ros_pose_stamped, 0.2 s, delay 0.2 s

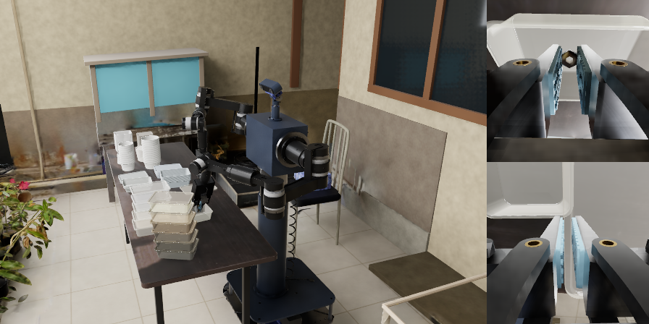R 372 -146 126, 0 0 -100, 7 -100 0, 6. L 435 -43 75, 4 -46 -89, 100 9 -1, 12. Base. Camera 949 1790 1009, -36 -87 -34, -93 38 0
right_pose: {position: {x: 0.3720, y: -0.1457, z: 0.1261}, orientation: {x: -0.999, y: -0.037, z: 0.000, w: 0.001}}
right_gripper: {position: 0.0063}
left_pose: {position: {x: 0.4355, y: -0.0434, z: 0.0746}, orientation: {x: 0.655, y: 0.717, z: -0.163, w: 0.174}}
left_gripper: {position: 0.0118}
base: {forward: 0.0000, left: 0.0000, turn_left: 0.000}

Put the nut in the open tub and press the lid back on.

right_pose: {position: {x: 0.3720, y: -0.1457, z: 0.1261}, orientation: {x: -0.999, y: -0.036, z: 0.000, w: 0.001}}
right_gripper: {position: 0.0000}
left_pose: {position: {x: 0.4366, y: -0.0711, z: 0.0359}, orientation: {x: 0.656, y: 0.716, z: -0.164, w: 0.175}}
left_gripper: {position: 0.0000}
base: {forward: 0.0000, left: 0.0000, turn_left: -0.001}
